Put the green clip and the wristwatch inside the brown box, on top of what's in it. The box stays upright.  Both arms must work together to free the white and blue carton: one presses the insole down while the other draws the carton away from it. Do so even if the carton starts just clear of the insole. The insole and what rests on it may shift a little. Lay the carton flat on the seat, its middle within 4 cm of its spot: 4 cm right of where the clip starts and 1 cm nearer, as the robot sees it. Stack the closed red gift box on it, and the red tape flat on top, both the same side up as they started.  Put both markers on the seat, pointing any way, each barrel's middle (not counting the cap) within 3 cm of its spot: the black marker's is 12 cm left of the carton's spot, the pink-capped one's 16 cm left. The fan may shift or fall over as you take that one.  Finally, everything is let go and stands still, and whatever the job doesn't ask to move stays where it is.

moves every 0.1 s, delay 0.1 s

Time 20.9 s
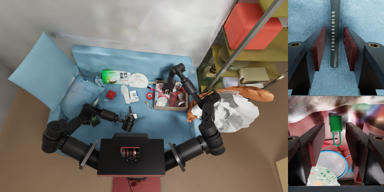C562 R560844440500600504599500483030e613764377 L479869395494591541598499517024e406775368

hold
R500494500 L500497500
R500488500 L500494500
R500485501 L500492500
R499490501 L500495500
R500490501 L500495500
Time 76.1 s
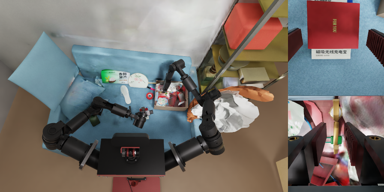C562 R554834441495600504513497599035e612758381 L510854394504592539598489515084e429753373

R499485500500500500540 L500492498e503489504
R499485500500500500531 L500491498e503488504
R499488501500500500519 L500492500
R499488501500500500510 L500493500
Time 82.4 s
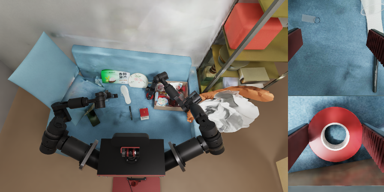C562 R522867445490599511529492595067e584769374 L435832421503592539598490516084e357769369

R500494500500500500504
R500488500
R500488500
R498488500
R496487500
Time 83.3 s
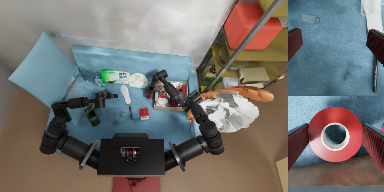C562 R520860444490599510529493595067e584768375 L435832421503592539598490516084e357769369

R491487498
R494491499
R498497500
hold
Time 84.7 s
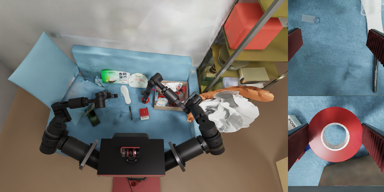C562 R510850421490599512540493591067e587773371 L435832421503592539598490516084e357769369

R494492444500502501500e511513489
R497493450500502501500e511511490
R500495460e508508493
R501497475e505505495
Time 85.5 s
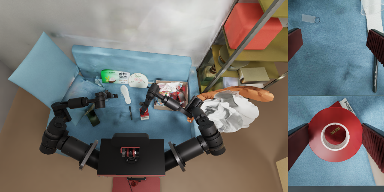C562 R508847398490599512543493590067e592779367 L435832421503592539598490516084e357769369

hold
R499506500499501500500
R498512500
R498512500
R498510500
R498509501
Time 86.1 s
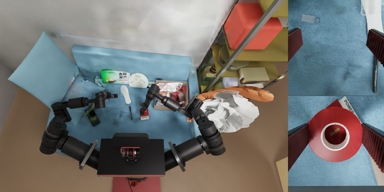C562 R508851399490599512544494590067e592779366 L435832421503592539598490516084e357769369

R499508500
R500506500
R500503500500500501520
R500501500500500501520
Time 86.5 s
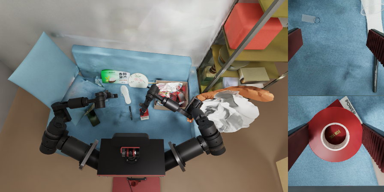C562 R507854399490599512544494590069e591780365 L435832421503592539598490516084e357769369

R500500500500500500517
R500500500500500500505
hold
hold
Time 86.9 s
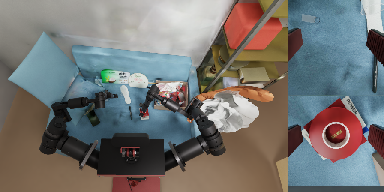C562 R507854398490599512544494590086e592780365 L435832421503592539598490516084e357769369

hold
R500494500
R500488500
R500489500
R499489501
R500487501
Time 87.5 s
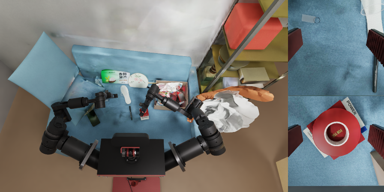C562 R507850398489599511544494590086e591779366 L435832421503592539598490516084e357769369

R500487501
R500487501500500500460
R500486501500500500460
R500486501500500500460
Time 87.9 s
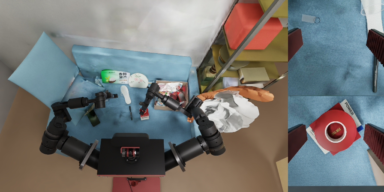C562 R507844398490599511544495590057e591778368 L435832421503592539598490516084e357769369

R500492500500500500473
R500497500500500500493
hold
hold
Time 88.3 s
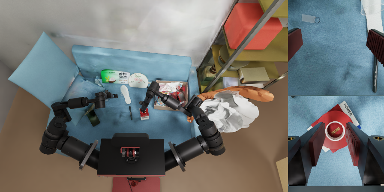C562 R507842398490599511544495590029e590777369 L435832421503592539598490516084e357769369

R500501515502501500500e498500500
R502504552507502500500e495498502
R511508591512503498500e491495504
R526510612514503494500e488493505
R541512610514502491500e487493505
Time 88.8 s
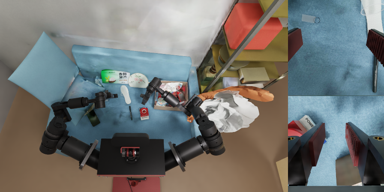C562 R511844425492597524544482588029e588776370 L435832421503592539598490516084e357769369

R544511587511501490500e489494504
R534508552506500493500e493496502
R514504520502500497500e497499501
R503501504
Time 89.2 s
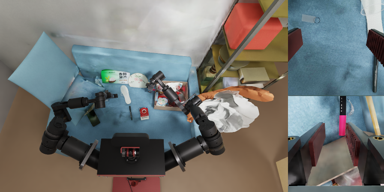C562 R527848455504593536541466585029e585773371 L435832421503592539598490516084e357769369

hold
hold
hold
R499504504
R499508507500500501500
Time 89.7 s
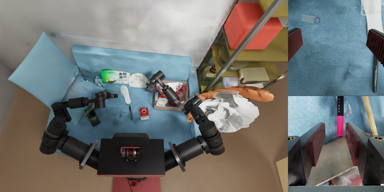C562 R526848456503593536541466584029e584773371 L435832421503592539598490516084e357769369

R499509508
R499509507
R499508506501500501500
R499506506
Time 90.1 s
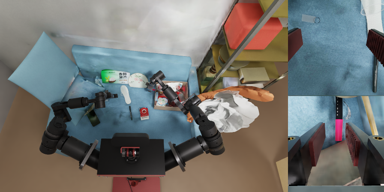C562 R525851459502593537541466584029e583773371 L435832421503592539598490516084e357769369

R500505505
R500505503
R499505503
R500506503
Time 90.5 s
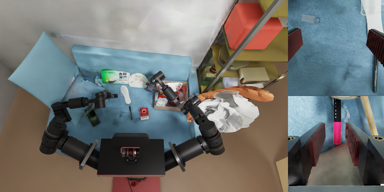C562 R526854460502593537541466584029e582773371 L435832421503592539598490516084e357769369

R500505503
R500504502
R500504502
R500504502
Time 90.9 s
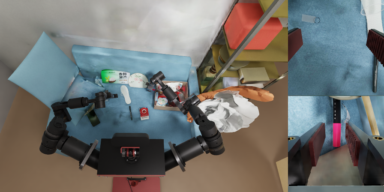C562 R526856461502593537541466584029e581773371 L435832421503592539598490516084e357769369

R500503501
R499502501
R499503501
R500503501
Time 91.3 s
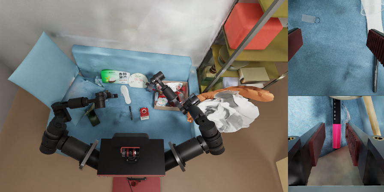C562 R526857462502593537541466584029e581772371 L435832421503592539598490516084e357769369

R500502502
R500502502
R500502501
R500502501
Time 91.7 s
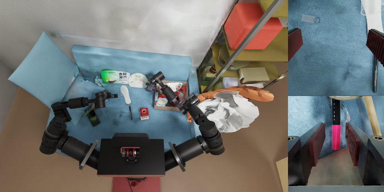C562 R526858463502593537541466584029e580772371 L435832421503592539598490516084e357769369

R500502501
R500502501
R500502501
R500502501
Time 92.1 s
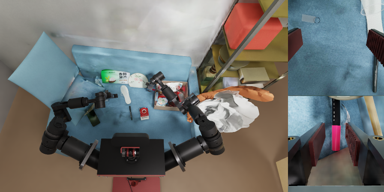C562 R526859463502593537541466584029e580772371 L435832421503592539598490516084e357769369

R500502501
hold
hold
hold
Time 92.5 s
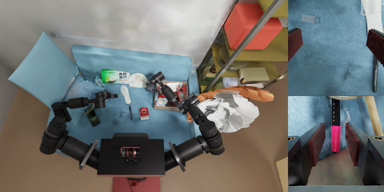C562 R526859463502593537541466584029e580772371 L435832421503592539598490516084e357769369

hold
R500503501
R500505502501500501500
R500505502
R500505502
R500504502
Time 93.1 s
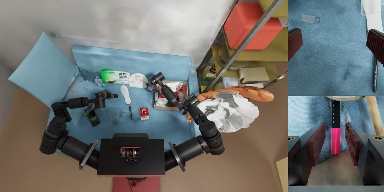C562 R526861464501593538542465584029e580772371 L435832421503592539598490516084e357769369

R500504501
R500503502
R500502501
R500502501
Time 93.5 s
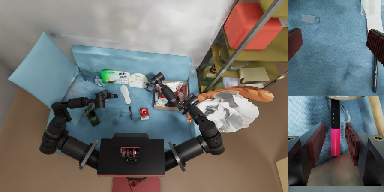C562 R526862465501593538542465584029e579772371 L435832421503592539598490516084e357769369

R501502501
R501502501
R500502501
R500503500500501500500
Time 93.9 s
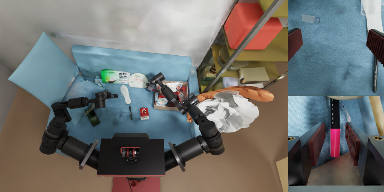C562 R526863465501593538542465584029e579772371 L435832421503592539598490516084e357769369

R500503500
R500502501
R500502501
hold
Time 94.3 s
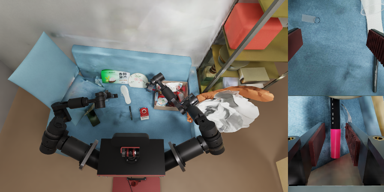C562 R526864466501593538542465584029e578772371 L435832421503592539598490516084e357769369

R500502500
R500502501
R500502501
R500502501
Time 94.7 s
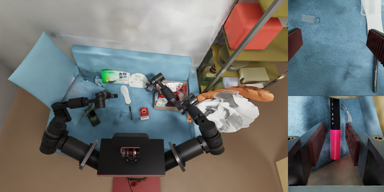C562 R526865466501593538542465584029e578772371 L435832421503592539598490516084e357769369

R500501501500500500480
R500501500500500500480
R500501499500500500488
R500500500500500500495
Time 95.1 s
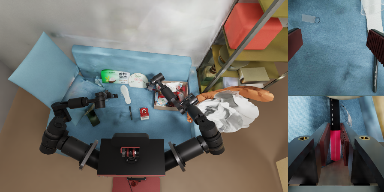C562 R526865466501593538542465584015e577772371 L435832421503592539598490516084e357769369

R500500500500500500495
R500500500500500500495
R500500500500500500504
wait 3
R501499498502508501490
R502498495503515501490
R500498494503517501490
R499498494504517502490
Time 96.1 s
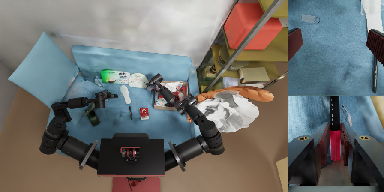C562 R527865465507591541558463573014e575773370 L435832421503592539598490516084e357769369

R499498494504517502490
R499497494504517502490
R499497493503517503490
R500497493502518504490
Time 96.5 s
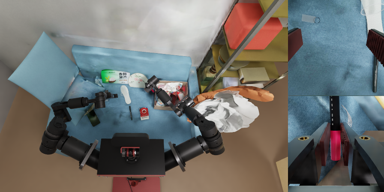C562 R527864462515589543576462552014e570773367 L435832421503592539598490516084e357769369

R500498491502518505490
R499499490502517505490
R499499490502517505490
R498499490501517505490
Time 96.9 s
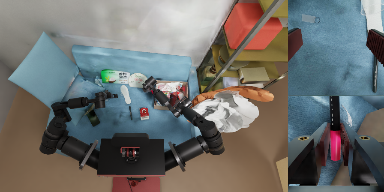C562 R527863459519589541590467528014e566774365 L435832421503592539598490516084e357769369

R497499488500517506490
R497499486499516508490
R496498485497512508490
R496498485496509507490e506501502
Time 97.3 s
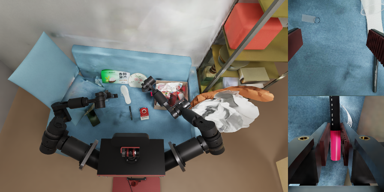C562 R526862453519592536597477507014e564774364 L435832421503592539598490516084e357769369

R495497486496509507490e506501503
R498498492497506504490
R498496492499503503490
R496495489499502504490
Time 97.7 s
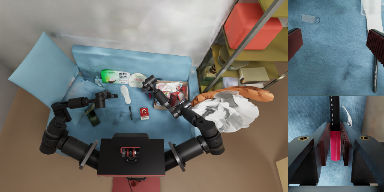C562 R523861448515594530599485499014e566775363 L435832421503592539598490516084e357769369

R496495488499502504490
R497496489499502503490
R497496491501500502490
R497496492502498502490
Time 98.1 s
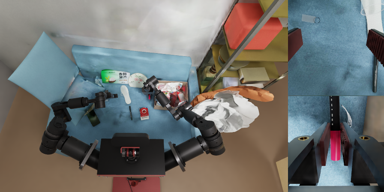C562 R521859444511595530599490497014e569779361 L435832421503592539598490516084e357769369

R497496492502497502490e515508497
R498496493502497501490e514506499
R499497495502497500490
R498497495501497501490
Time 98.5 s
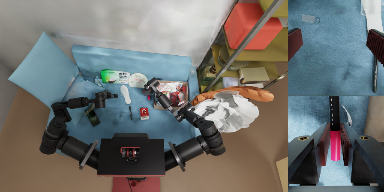C562 R520857441508594533600491501014e573782360 L435832421503592539598490516084e357769369

R498498495
R499498496501499501490
R499498496502498501490
R499498496
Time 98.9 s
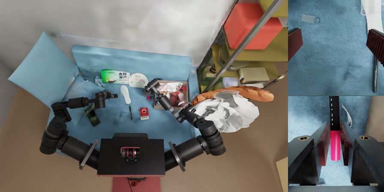C562 R519856440505594535600493504014e575784359 L435832421503592539598490516084e357769369

R499498497
R499498497501499500490
R499498497
R500499497
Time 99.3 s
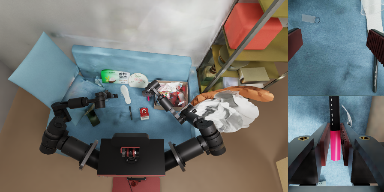C562 R519856438505593536600493505014e576785358 L435832421503592539598490516084e357769369

R500499498500499500490
R499499498
R499499498501499501490
R499499498
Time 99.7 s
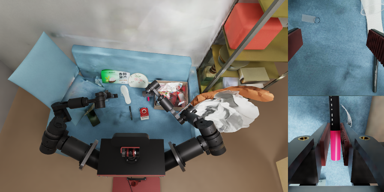C562 R518855438504593536600493506014e577785357 L435832421503592539598490516084e357769369

R500499498
R500499498500499500490
R500499498
R500499498501499500490
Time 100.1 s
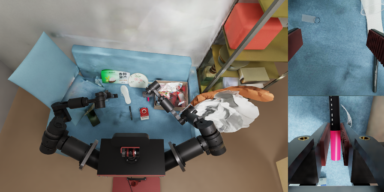C562 R518855437503593537600494507014e578786356 L435832421503592539598490516084e357769369

R499499498
R499499498
hold
hold
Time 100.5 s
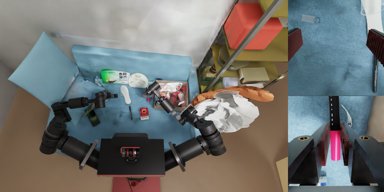C562 R518854436503593537599494508014e578786356 L435832421503592539598490516084e357769369

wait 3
R489501494499499502490e499499501
R460502479497496505490e492493505
R429504457495493507490e481485510
R411504438493491507490e472478513
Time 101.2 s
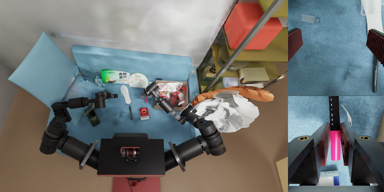C562 R504855428496594534599500511014e575783358 L435832421503592539598490516084e357769369

R414505426491492505490e467472515
R430507424491494503490e467468515
R451509433493496500490e470467513
R472510448495498497490e473469510
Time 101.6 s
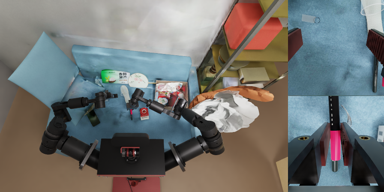C562 R474859398488597521598508517014e564773363 L435832421503592539598490516084e357769369

R486508466498500496490e478475507
R494505483e487484504
R498502495e496493502
hold
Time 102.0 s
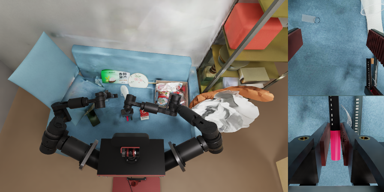C562 R470861389491598519598505517014e557765365 L435832421503592539598490516084e357769369

hold
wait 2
R500506500
R501512499
R501512499
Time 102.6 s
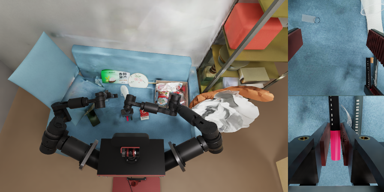C562 R470863389491598519598505517014e557765365 L435832421503592539598490516084e357769369

R500511499499501500490
R500511500
R500509500
R500506499
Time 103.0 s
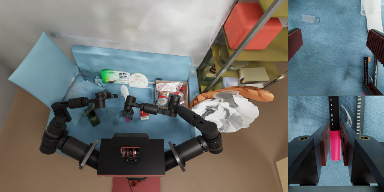C562 R470868389492598519599505516014e557766364 L435832421503592539598490516084e357769369

R500503499500500500515
R500501500500500500515
R500501500500500500513
hold
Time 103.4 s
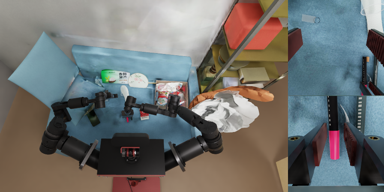C562 R470868389492598519599505516027e557767364 L435832421503592539598490516084e357769369

hold
hold
hold
R501494500
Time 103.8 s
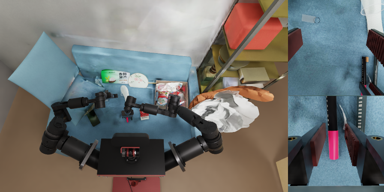C562 R470868389492598519599505516027e557766364 L435832421503592539598490516084e357769369

R500488500
R500485501e500490508
R500488501e500490508
R500488502
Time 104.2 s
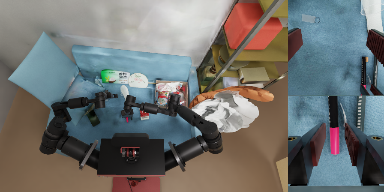C562 R470864388491598518599506516027e557765365 L435832421503592539598490516084e357769369

R500487501
R500485501
R500486501
R499492501
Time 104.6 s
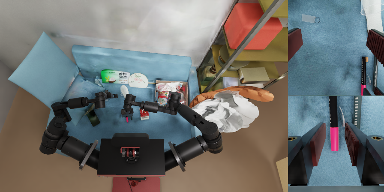C562 R470859388492598518599505516027e557763367 L435832421503592539598490516084e357769369

R499498501
hold
hold
R502494501e503498503
R508481503499501501500e511495510
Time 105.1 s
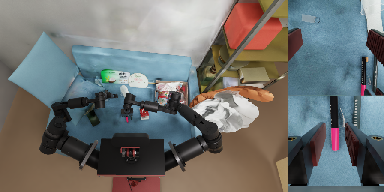C562 R470858388492598518599505516027e559761369 L435832421503592539598490516084e357769369

R516465506498502502500e522490519
R526452508499502502500e532484526
R536443506500501502500e539480529
R545441503e543477528
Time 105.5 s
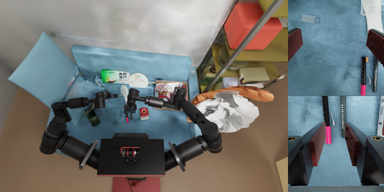C562 R480839389489598516599508513027e569756377 L435832421503592539598490516084e357769369

R551445500501498499500e543475525
R552453498502497498500e539476520
R545464498503498498500e532481514
R530479499502499498500e520488508
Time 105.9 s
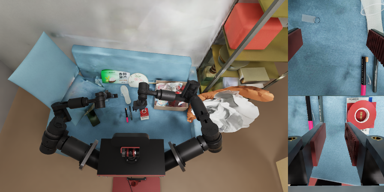C562 R500820388491598518599506516027e583748384 L435832421503592539598490516084e357769369

R512492500e508494503
R502498501
hold
hold
